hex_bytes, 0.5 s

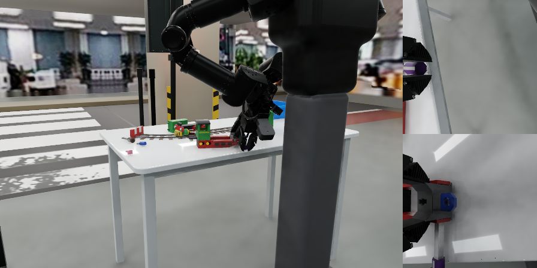R 149 296 1239, -51 86 -9, 18 1 -98, 48. L 175 319 1118, -10 86 50, -98 -1 -19, 18. Camera 344, 0 23 97, 100 0 0

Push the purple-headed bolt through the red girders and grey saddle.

8017F47FF8058017F9F8E79F7F78418007D67FADAB
